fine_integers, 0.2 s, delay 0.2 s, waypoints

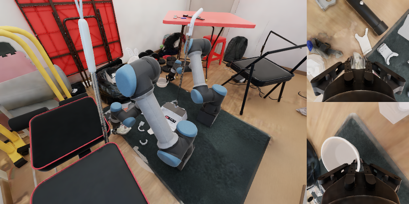R 648 -485 50, 26 26 -93, -66 -66 -36, 9. L 496 443 76, 16 12 -98, 61 -79 0, 38. Camera -135 694 943, 49 -56 -67, -75 -66 1
64780,-48524,4995,-25784,10716,-1988,850,49636,44315,7587,-29016,-9831,-3008,3813

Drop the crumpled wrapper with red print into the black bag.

64733,-48587,5051,-25794,10715,-2097,0,59818,35515,20925,-28891,-11476,-4592,0
